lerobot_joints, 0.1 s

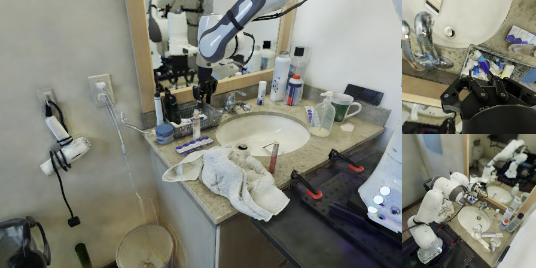R joints -5 39 15 -99 -13 142 -3, 687 104 95, 9 3 -100, -30 95 0, 49. Camera -99 622 503, 72 -46 -51, -54 -84 -1
{"j1.pos": -5.3, "j2.pos": 39.0, "j3.pos": 15.1, "j4.pos": -98.9, "j5.pos": -13.3, "j6.pos": 142.0, "j7.pos": -2.8, "grip.pos": 56}

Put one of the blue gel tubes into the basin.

{"j1.pos": -4.3, "j2.pos": 41.4, "j3.pos": 14.8, "j4.pos": -96.0, "j5.pos": -14.7, "j6.pos": 143.1, "j7.pos": -3.8, "grip.pos": 56}
